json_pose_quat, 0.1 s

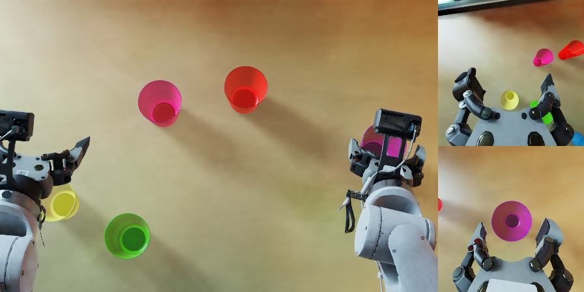R 439 -305 79, 68 -18 -71, -25 -97 1, 109. L 455 249 232, 81 -10 -58, -13 -99 -2, 121. Camera 226 -5 1174, 21 -1 -98, -5 -100 0
{"right": {"position": [0.439, -0.305, 0.079], "rotation": [0.053, 0.917, -0.115, 0.379], "gripper": 0.109}, "left": {"position": [0.455, 0.249, 0.232], "rotation": [0.023, 0.888, -0.063, 0.455], "gripper": 0.121}}

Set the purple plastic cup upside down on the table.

{"right": {"position": [0.443, -0.306, 0.068], "rotation": [0.052, 0.916, -0.119, 0.379], "gripper": 0.108}}
